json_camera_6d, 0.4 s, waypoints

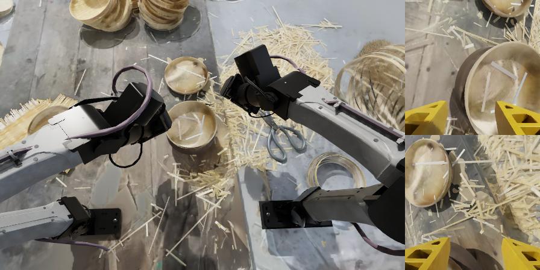R 94 -120 646, -24 -18 95, 84 45 29, 42. L -124 -33 589, 19 -15 97, 88 -41 -24, 39. Camera 698, 3 -38 -93
{"right": {"position": [0.094, -0.120, 0.646], "rotation": [0.479, -0.877, -0.041, 0.845, 0.447, 0.294], "gripper": 0.042}, "left": {"position": [-0.124, -0.033, 0.589], "rotation": [-0.435, -0.898, -0.058, 0.880, -0.411, -0.240], "gripper": 0.039}}

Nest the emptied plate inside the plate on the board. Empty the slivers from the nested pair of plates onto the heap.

{"right": {"position": [0.052, -0.032, 0.581], "rotation": [0.417, -0.908, -0.029, 0.866, 0.387, 0.318], "gripper": 0.042}, "left": {"position": [-0.260, -0.028, 0.591], "rotation": [-0.437, -0.892, -0.113, 0.884, -0.403, -0.237], "gripper": 0.040}}
